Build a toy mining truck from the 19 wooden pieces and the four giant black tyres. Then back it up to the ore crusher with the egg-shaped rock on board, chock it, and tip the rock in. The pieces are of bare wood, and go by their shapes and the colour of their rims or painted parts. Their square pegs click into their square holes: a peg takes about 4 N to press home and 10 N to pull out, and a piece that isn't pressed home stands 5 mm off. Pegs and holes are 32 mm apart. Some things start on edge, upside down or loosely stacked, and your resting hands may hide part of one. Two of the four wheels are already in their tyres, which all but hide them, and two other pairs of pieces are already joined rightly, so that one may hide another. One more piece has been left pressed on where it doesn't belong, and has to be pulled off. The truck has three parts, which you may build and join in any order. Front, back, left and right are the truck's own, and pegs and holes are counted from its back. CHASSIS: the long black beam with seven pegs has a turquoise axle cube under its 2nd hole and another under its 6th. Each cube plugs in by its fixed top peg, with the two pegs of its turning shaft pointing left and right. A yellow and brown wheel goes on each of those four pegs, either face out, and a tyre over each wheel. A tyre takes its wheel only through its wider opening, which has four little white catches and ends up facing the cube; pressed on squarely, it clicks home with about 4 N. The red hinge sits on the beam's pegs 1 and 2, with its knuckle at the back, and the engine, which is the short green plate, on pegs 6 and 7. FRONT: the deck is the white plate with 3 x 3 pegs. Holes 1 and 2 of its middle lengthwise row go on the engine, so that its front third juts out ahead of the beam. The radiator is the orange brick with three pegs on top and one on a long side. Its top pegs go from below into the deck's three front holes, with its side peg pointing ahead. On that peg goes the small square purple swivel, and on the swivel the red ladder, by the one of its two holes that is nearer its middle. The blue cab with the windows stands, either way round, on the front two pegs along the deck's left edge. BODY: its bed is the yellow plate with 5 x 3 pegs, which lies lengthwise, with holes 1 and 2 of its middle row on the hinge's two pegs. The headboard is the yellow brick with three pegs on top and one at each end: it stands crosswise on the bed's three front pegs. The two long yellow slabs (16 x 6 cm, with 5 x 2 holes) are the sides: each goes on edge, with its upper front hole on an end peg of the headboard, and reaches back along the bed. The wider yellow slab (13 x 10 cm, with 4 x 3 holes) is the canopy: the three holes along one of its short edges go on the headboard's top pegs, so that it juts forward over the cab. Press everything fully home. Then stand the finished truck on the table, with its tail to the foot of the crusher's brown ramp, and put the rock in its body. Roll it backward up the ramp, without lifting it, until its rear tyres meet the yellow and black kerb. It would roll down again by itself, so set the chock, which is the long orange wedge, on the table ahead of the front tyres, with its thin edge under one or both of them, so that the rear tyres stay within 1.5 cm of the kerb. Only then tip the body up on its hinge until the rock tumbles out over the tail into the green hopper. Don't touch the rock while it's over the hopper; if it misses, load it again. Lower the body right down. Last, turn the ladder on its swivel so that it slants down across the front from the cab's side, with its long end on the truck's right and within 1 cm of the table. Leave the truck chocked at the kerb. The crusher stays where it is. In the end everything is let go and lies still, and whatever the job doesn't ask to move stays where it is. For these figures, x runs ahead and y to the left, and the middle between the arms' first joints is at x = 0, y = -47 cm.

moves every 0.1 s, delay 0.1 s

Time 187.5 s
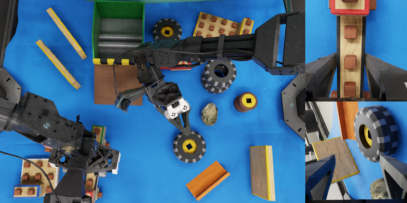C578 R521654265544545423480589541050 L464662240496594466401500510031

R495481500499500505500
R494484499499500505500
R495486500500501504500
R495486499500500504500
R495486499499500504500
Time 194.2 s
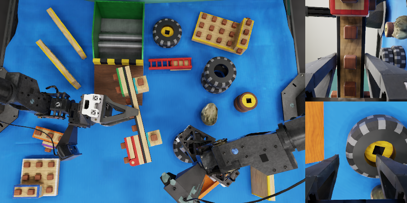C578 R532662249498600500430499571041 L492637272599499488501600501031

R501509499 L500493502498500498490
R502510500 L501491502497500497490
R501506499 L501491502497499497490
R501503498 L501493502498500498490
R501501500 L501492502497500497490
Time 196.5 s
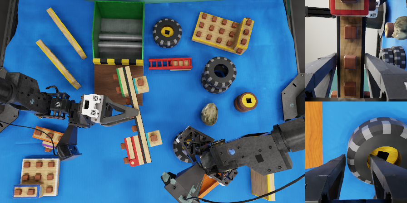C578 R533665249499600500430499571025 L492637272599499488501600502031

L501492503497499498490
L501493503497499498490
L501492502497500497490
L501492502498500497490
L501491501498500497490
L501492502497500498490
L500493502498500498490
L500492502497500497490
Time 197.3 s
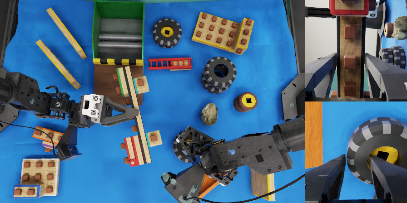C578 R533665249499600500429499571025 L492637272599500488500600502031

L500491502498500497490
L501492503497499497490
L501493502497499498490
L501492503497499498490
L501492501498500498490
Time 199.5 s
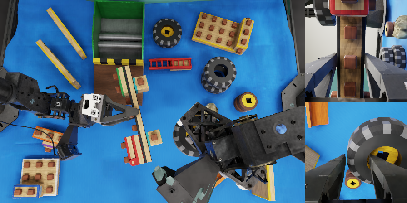C578 R526619256500600500434500575025 L493637272599500488500600502031

R476487519500505503490 L500491501498500497490
R472489521500505502490 L501490501497500497490
R467487527500507503490 L501491501498500497490
R475491521500505502490 L500492502498500497490
R475490522501505503490 L500491502498500497490
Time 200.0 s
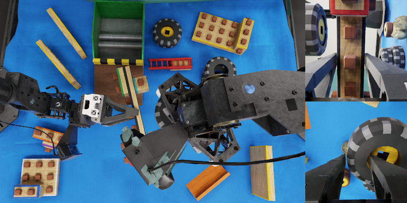C578 R516616266499600500442499581025 L493637272599500488500600502031

R471488522501505503490 L500491501498500497490
R468487527500507503490 L500492501497500497490
R476489523500506503490 L501492503497499497490
R478492521500505503490 L501492502498500497490
R478493518501504503490 L501492501498500498490
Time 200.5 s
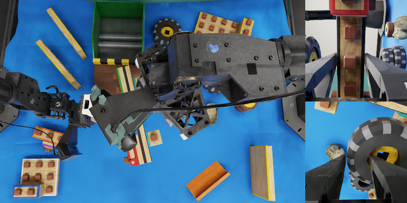C578 R507614275498600500449499586025 L493637272599499488501600501031

R478494518501504503490 L501491502498500497490
R481494517500504503490 L501492502498500497490
R484494515501503503490 L501491502497500497490
R490498509501502503490 L501492502497499497490
R494501504 L500492502498500498490
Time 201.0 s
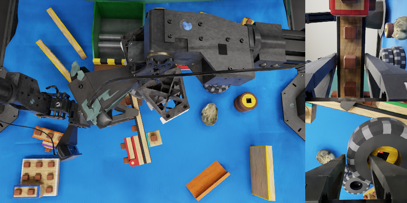C578 R501614281497600501454498589025 L493637272599499488501600502031

R495504502 L500492502498500498490
R497505502 L501491502498500497490
R497504500 L501491502497500497490
R498503501 L500492502498499497490
R498501501 L501491502498499497490
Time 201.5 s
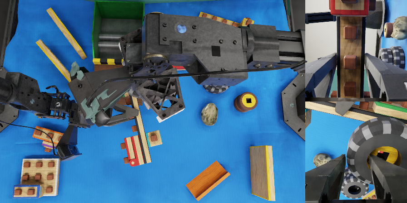C578 R500618281497600501454497589025 L493637272599500488500600502031

L501491502497500497490
R499497501 L500491502498500497490
R499494501 L501490501498500497490
R499494501 L501491501498500497490
R499493501 L500492502497500497490
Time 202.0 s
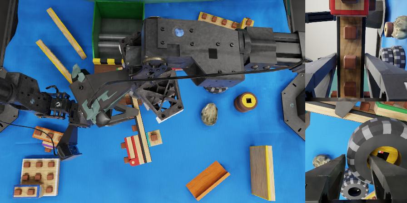C578 R500619281497600501454498589025 L493637272599500488501600502031

R499494501 L501491501497500497490
R499493500 L501492501497500497490
R498493501 L500492502498500498490
R499494501 L501492503497499498490
R499493501 L501491502497500497490
R498493501 L500491502497500497490
R499493501 L501491501497500497490
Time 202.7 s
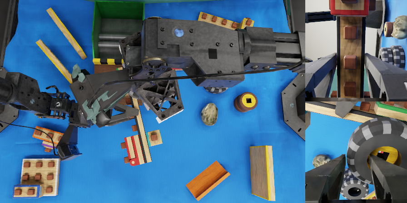C578 R500619281497600501454498589025 L493637272599500488500600502031

R499493501 L501491502497500497490
R499493502 L501491502497500497490
R499492501 L500491502497500497490
R498494500 L500492502497500497490
R499494500 L501491502497499497490
R499494501 L501492503497499497490
R499493501 L501492501498500497490
R499493501 L500492501497500498490
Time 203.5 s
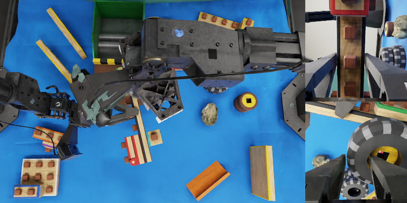C578 R500619282497600501454497589025 L493637272599499488501600502031

R499493500 L500492501498500498490
R499493501 L501492501498500498490
R499493501 L501491500498500497490
R499493501 L501490501498500497490
R499494500 L500490501498500497490
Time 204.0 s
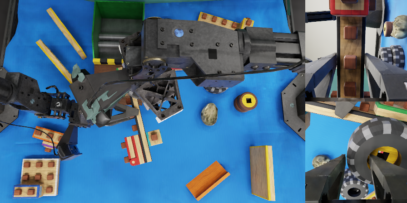C578 R499619282496600501454497589025 L493637272599500489500600502031

R499496501 L500491501498500497490
R498498501501499501490 L501490501498500497490
R498501501 L500490501498500497490
R498502501 L500490501497500497490
R498502501 L500490500498500497490
R499502501 L500491501498500497490
L500490501498500497490
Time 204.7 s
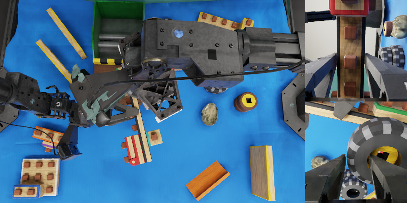C578 R499620282496600502453496588025 L493637273599500489500600502031

L501490501498500497490
L500490500497501497490
L500490500498501497490
L501491501497500497490
L500490503497499497490
L501490502497499497490
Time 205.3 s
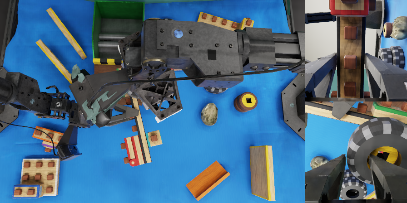C578 R499620282496600502453496588025 L493637272599500488500600502031

L501489501497500496490
L500489501497500496490
L501491501498500497490
L500492501498500497490
L500491501498500497490
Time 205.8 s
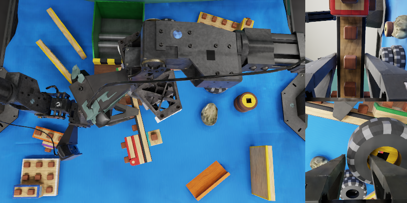C578 R499620282496600502453496588025 L493637273599500489500600501031

L500492500498500498490
L500493501498500498490
L501492500498500497490
L500491500498501497490
L500491500498501497490
L500492501498500498490
L500491502497500497490
L500491502497500497490
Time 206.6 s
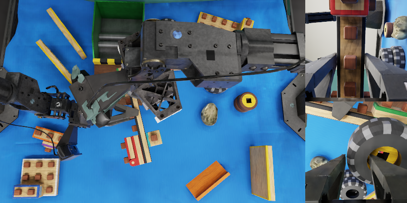C578 R499620282496600502453496588025 L492637272599500488501600502031

L500491502498500497490
L500491502497500497490
L500491502497500497490
L501492502497499497490
L501491503497499497490
L500492502497499497490
L500492501498500498490
L500492501498500498490
L500492501498500497490
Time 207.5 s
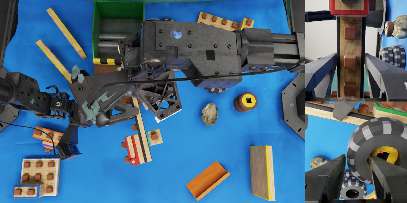C578 R499620282496600502453496588025 L493637273599500489500600501031

L500491501498500497490
L500491500498501497490
L501491500498500497490
L500492501497500497490
L500491502498500497490
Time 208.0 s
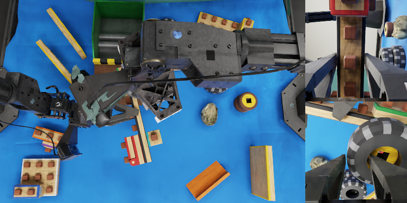C578 R499620282496600502453496588025 L493637272599499488501600502031

L500491501498500497490
L500492501498500498490
L500493500498500498490
L500492502498500498490
L500493501498500498490
R501504499500500498490 L501491501498500497490
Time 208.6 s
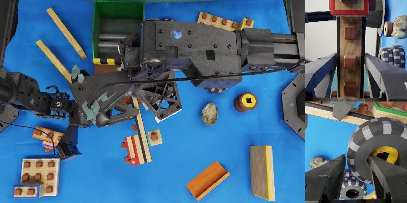C578 R499620282496600502453496588025 L493637272599500488500600502031

R501508500500501497490 L501490501497500497490
R499510500500501497490 L501490502497500497490
R498510500 L500491502498500497490
R498509501500500498490 L500491502497500497490
R498509500 L501490501497500497490
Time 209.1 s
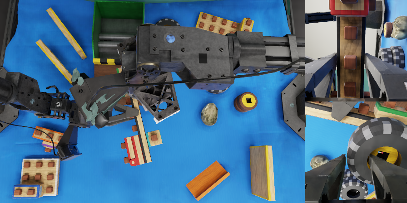C578 R499623282499600502453498588025 L493637272599500488500600501031

R500509500 L501490501498500497490
R500507500 L501490502498499496490
R499507500 L500490502498500496490
R500507498 L501490501498500496490
R502510499 L501491500498500497490
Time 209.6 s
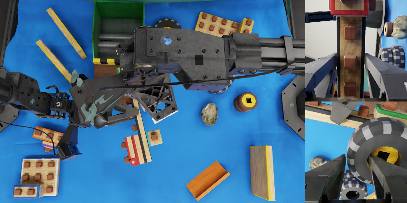C578 R499624282500600502453498588025 L493637272599500488500600501031

R503515501 L501491501498500497490
R503519501499500500490 L500491501498500497490
R504519500 L500490500498500497490
R504515500 L501487500498500496490
R504513499 L500487500498501495490
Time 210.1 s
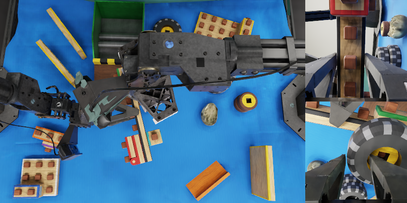C578 R499627282497600502453497588024 L493639273599502489498600501031

R504512499 L501485500499501494490
R504511498 L501484500499500494490
R501498499 L500484501499500494490
R500488499 L500484500499500494490
R499490499 L501483500498500494490
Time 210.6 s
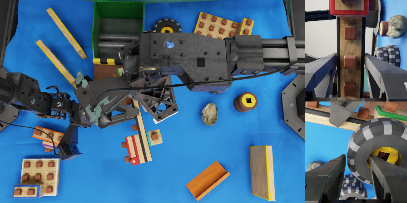C578 R499627282499600502453498588024 L493638273599501489499600501031

R500494499 L500487500498500496490
R499497499 L499489501497500497490
R499498499 L499490500498501497490
R500498500 L499491501497500497490
R499498499 L499491500497500497490
L499490500498500497490
L500491501498500498490
L499492501497500498490
L499491500498500498490
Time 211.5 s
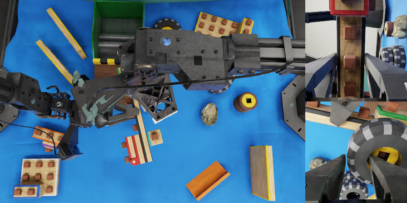C578 R499626282500600502453499588024 L493637273599500489501600502031

L499491501497500498490
L500490501497500497490
L499491500497501497490
L499491500497500497490
L499492500497500498490
L499492500498500498490
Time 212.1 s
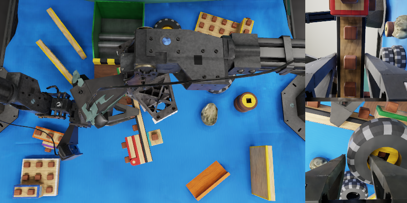C578 R499625282500600502453499588024 L493637273599499489501600502031

L499492501497500498490
L499492501497500498490
L499492500497501498490
R500500500500500501516 L499492500497500498490
R500500499500500501516 L499491501497500497490
R500500501500500501511 L499491500497500497490
R503500500 L500490499497501497490
R503500501 L499491501498500497490
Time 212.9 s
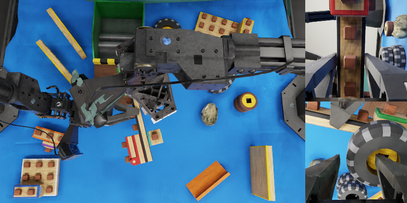C578 R498625282498600501453498588039 L493637273599500489501600502031

R503500500 L499491500497500497490
R504500500 L499491501497500497490
R505483500 L500491500498501497490
R507466501 L499491500498501497490
R527470508500511500500 L499492500498501497490
R546482515500522500500 L499491502497500497490
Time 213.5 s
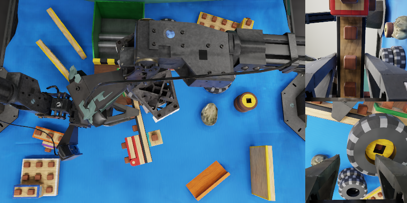C578 R501618282499600501456498590039 L493637272599500488501600502031

R560494522499529500500 L499492502497499498490
R565505524499529499500 L500491502497499497490
R566509523499529499500 L499492501497500498490
R566512521499529498500 L499491500498501497490
R564518520498530498500 L499492500498501497490
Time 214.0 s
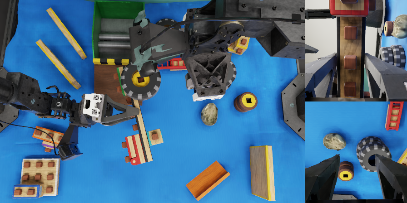C578 R527616292497600501500499600039 L493637273599500489500600502031

R562525519498533498500 L499491501497500497490
R548543514499522498500 L499490502497500497490
R534558510499510497500 L499492502497500498490
R518569504499503497500 L500491502497500497490
R510572501499501497500 L500491502498500497490
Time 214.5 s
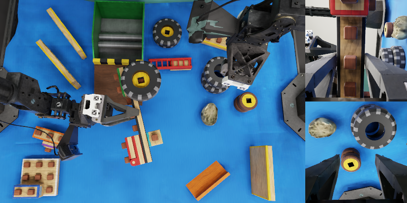C578 R544631298496600500529501596039 L493637272599500488500600502031

R506565499500500497500 L499490502497500497490
R507557499500500496500 L499491502497500497490
R507537499499500496500 L500491503498499497490
R508522499499500496500 L499491502498500497490
R508514499499500495500 L500490502498500497490
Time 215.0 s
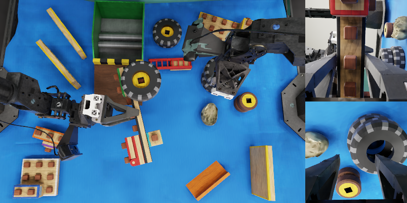C578 R544648298495600501529501596039 L493637272599500488500600501031

R508512499499500496500 L500490502498499497490
R508512499499500496500 L500490502498499497490
R508511499500500495500 L500490501498500497490
R508510500500500496500 L499490501498500497490
R508510500500500496500 L499491500498501497490
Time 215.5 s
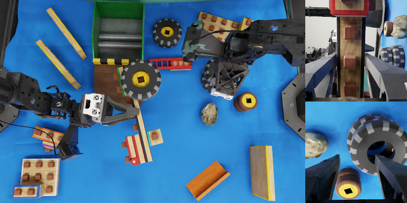C578 R544648298496600500529501596039 L493637272599500488500600501031

R507510499499500496500 L499492500498501497490
R507509499499501496500 L499491501498500497490
R508510499500500496500 L500490501498500497490
R507510499500500496500 L499491502498500497490
R507509499499500496500 L499491501498500497490
R507510499499500496500 L500491502498500497490
R508510499500501496500 L499491501498500497490
R507510500500501496500 L499491502498500497490
R507510499499500496500 L499491501498500497490
R507510499499500496500 L499491501498500497490
R509513499499500496500 L499491501498500497490
R511515499499500495500 L500491502497500497490
R513516499499500494500 L499491502498500497490
R513518499499500493500 L499491501498500497490
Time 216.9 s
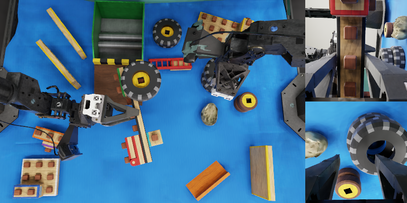C578 R545650298497600500529501596039 L493637272599500488500600501031

R514518499499501493500 L499491502498500497490
R513517499500500494500 L499491501498500497490
R511514499500500495500 L499491501498500497490
R510512500500501496500 L499491502498500497490
R510511499499501496500 L499491502498499497490
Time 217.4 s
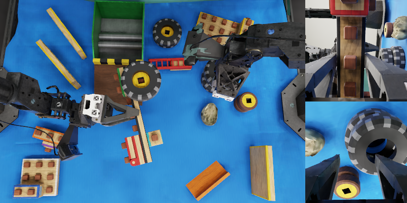C578 R547652298499600500529500596039 L493637272599500488500600501031

R509511499499501495500 L499491502498500497490
R509510500500500495500 L499491502498500497490
R508510499499500496500 L499491501498500497490
R507509499499500496500 L499491502498500497490
R508509499500500496500 L499492501498500497490
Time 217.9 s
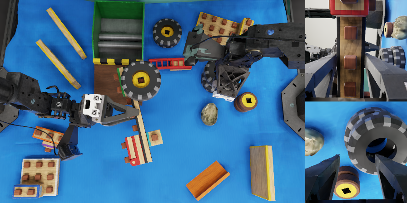C578 R547652298500600500529500596039 L493637272599500488501600501031

R507509499500501496500 L499491501498500497490
R508509500500501496500 L499491501498500497490
R508509499499500496500 L500492501498500498490
R508510499499500496500 L499491501498500497490
R507509500500500496500 L499491501498500497490
R508510499500500496500 L499491501498500497490
R508510499499500496500 L499491502498500497490
R507513500499500496500 L499491502498500497490
R508517500499500496500 L499491502497500497490
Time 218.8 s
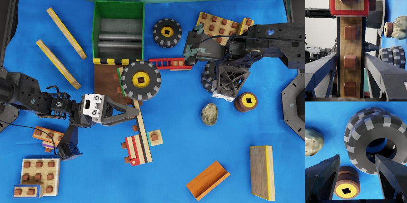C578 R547652298500600500529500596039 L493637272599500488500600501031

R509519499500500496500 L500491502498500497490
R510520499500500496500 L499491501498500497490
R509519499499500496500 L499491502498500497490
R509519499499500496500 L499491501498500497490
R510517499499500495500 L500491502498500497490
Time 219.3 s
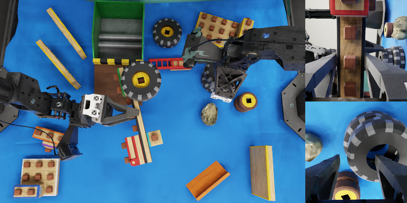C578 R547656298499600500529500596039 L493637272599500488500600502031

R510515499499501495500 L500491502497499497490
R509512498499500496500 L499491502498500497490
R510511498499500496474 L500491502498500497490
R510511499499500495474 L499491500498500497490
R510510499499500495484 L499491501498500497490
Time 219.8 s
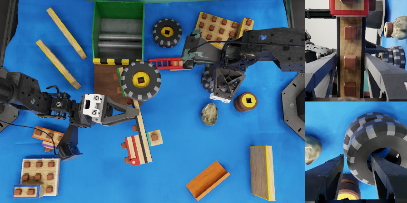C578 R546657298499600500529501596024 L493637272599500488500600501031

R510510499500500496489 L499490502498500497490
R510511499499500495489 L499491501498500497490
R510510499499500495489 L499491501498500497490
R510510499500500496490 L499491501498500497490
R510510499500500496490 L500490501498500497490
R510510499499500496490 L499491501498500497490
R510510500499500495490 L499491501498500497490
R509510499500500496490 L499491501498500497490
R510510499500500496490 L500490501498500497490
R510510500499500495490 L500491502497500497490
R510510499499500495490 L499491501498500497490
R510510499500500496490 L499491501498500497490
R510511499500500495490 L499490501498500497490
R510510499499501496490 L499492501498500497490
R510511499499500495490 L499491501497500497490
R510511499499501495490 L499491501498500497490
R509510499500501496490 L499491501498500497490
R510494498500500496490 L499491500498500497490
R511477497499500496490 L499491501497500497490
R519477487 L499491501498500497490
R522482478500500500490 L500489499498501497490
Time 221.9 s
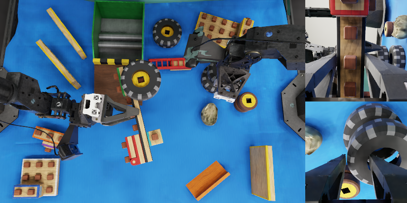C578 R549651297501600499530500595024 L493637273599500489500600501031

R524492476 L499491500498500497490
R528500471500499499490 L499490501498500497490
R531502471 L499491501498500497490
R531504472500499499490 L500490500498501497490
R529509475 L499490500498500497490
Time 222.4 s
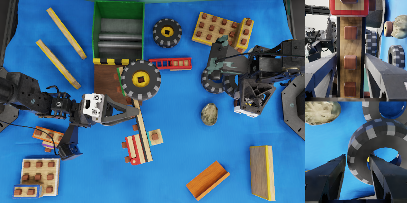C578 R558646285496600500530502595024 L493637273599500489500600501031

R525513480500500498490 L499491501498500497490
R521515484 L499491501498500497490
R518514488 L499490501498500497490
R513512492501499497490 L499491501498500497490
R510514496501500496490 L499490500498500497490
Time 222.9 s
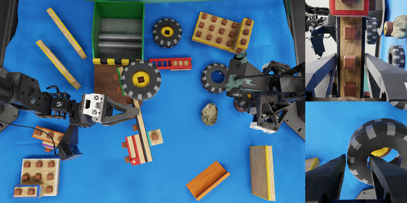C578 R564647278494600499530503595024 L493637273599500489500600501031

R508516499501500497490 L499491501498500497490
R508518500501500496490 L499491500498501497490
R508519500501500495490 L500490500498501497490
R509519500501499495490 L499490501498500497490
R509519500501499495490 L500490502497499497490
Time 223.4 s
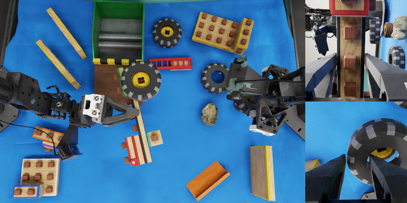C578 R564650278493600499530503595024 L493637272599500488500600502031

R508515500501500496490 L499490501498500497490
R509513500501500495490 L499491501498500497490
R509511500501499495490 L499490500498500497490
R508510500501499495490 L499490501498500497490
R508510501501499495490 L499490500498501497490
R508510500501499496490 L499491500498501497490
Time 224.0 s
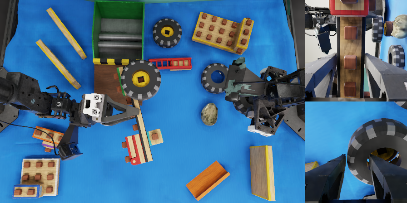C578 R564651278493600499531503595024 L493637273599500489500600501031

R508509501501499496490 L499491500498500497490
R509510500501499495490 L500490502497500497490
R509510500501499495490 L499490501498500497490
R508510500501499495490 L499491502498500497490
R508510500501500495490 L499491501498500497490
R508509500501499496490 L500489502498500496490
R508509499501499496490 L499490501498500497490
R508509500501499496490 L499490502498500497490
R508509501501499495490 L499491501498500497490
R508509501501499496490 L499491501498500497490
R508510500501500496490 L499490501498500497490
R510513501501501493490 L499491501498500497490
R511515501501502491490 L499491501498500497490
R511514501501501491490 L499491500498500497490
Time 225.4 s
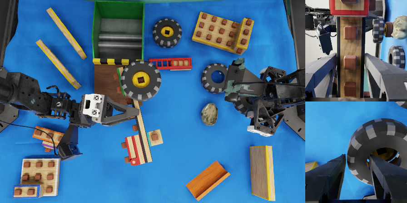C578 R565653278497600500531501595024 L493637272599500488500600501031

R509511501501500494490 L499491501498500497490
R507509501501500495490 L500492502498500497490
R506508501501500496490 L499490500498500497490
R507508500501500496490 L499491501498500497490
R506508501501500496490 L499491501498500497490
R506507501501500496490 L500491501498500497490
R506508500501500496490 L499491500498500497490
R507508500501500496490 L499491501498500497490
R506507500501500496490 L499491500498500497490
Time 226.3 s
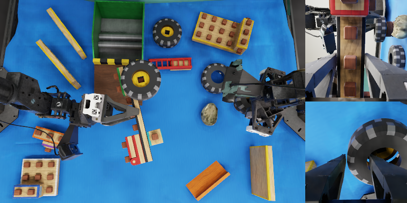C578 R565654278498600500532501595024 L493637273599500489500600501031

R506508501501500496490 L499491500498501497490
R506507501501500496490 L499491500498501497490
R505507500501500497490 L499491500498500497490
R507508501501499496490 L500491502498500497490
R505507500501499497490 L499491501498500497490
